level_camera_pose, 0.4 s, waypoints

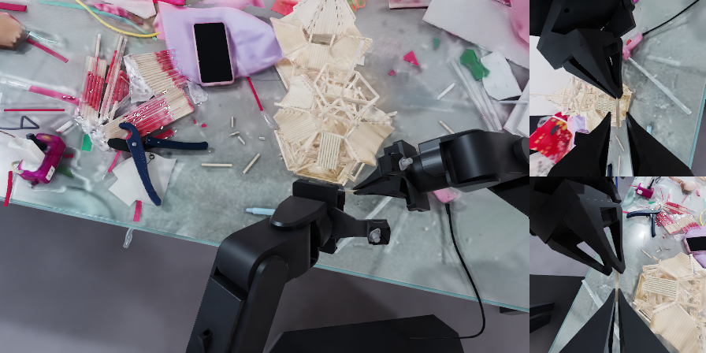R 186 538 236, -72 70 2, -12 -15 98, 3. L 144 536 224, 55 56 62, 8 71 -70, 22. Camera 699, 5 90 43, 100 -5 0
R546635309428570502488485598003 L536634306555556562508571430022

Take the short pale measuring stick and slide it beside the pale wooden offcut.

R551635310428569502489486598000 L533633305555556562508570430029
